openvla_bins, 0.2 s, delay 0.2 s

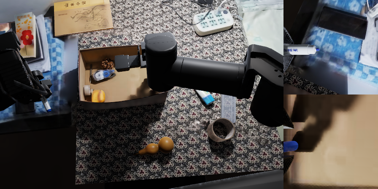R 47 -67 867, 4 26 96, -8 -96 26, 43. L -307 2 689, -20 18 96, 88 -41 26, 15. Camera 842, 0 -31 -95

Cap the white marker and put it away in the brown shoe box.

128 127 127 128 128 128 0 128 127 127 128 128 128 0
